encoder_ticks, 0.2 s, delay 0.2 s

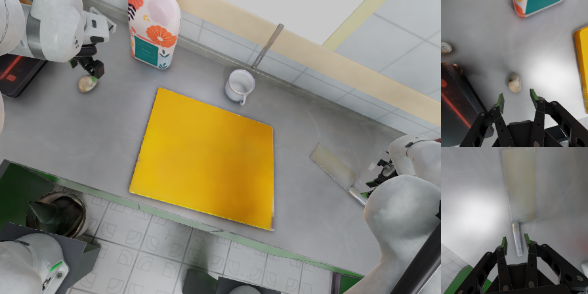R joints 9 32 -46 -118 33 136 -122, 474 -644 81, 0 0 -100, 91 -42 0, 48. L joints -3 17 11 -130 -6 148 29, 535 377 75, 1 0 -100, -26 -97 0, 68. Camera 137 58 848, 37 -17 -91, 24 -93 27
2145,2407,1524,705,2427,3594,663,48,2010,2239,2177,566,1977,3726,2376,68

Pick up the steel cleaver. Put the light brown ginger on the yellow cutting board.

2135,2422,1532,717,2429,3594,655,48,2014,2252,2174,576,1972,3722,2381,68
